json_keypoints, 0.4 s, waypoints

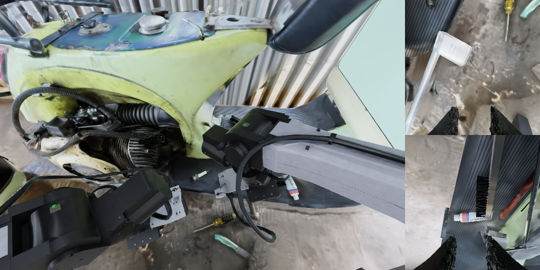R 236 -140 129, 14 -42 -90, 98 15 8, 28. L 168 136 107, 32 -14 -94, -90 -36 -25, 28. Camera 70 16 553, 61 1 -79, 1 -100 0
{"right": {"points": [219.4, -89.9, 236.7, 213.0, -143.9, 127.1, 259.9, -136.5, 131.1]}, "left": {"points": [129.4, 152.6, 219.4, 146.1, 127.5, 100.8, 189.0, 144.5, 112.9]}}

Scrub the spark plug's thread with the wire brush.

{"right": {"points": [216.8, -93.2, 244.6, 211.6, -147.7, 135.1, 258.6, -140.4, 139.8]}, "left": {"points": [129.3, 152.7, 219.4, 146.0, 127.7, 100.8, 188.8, 144.6, 112.8]}}
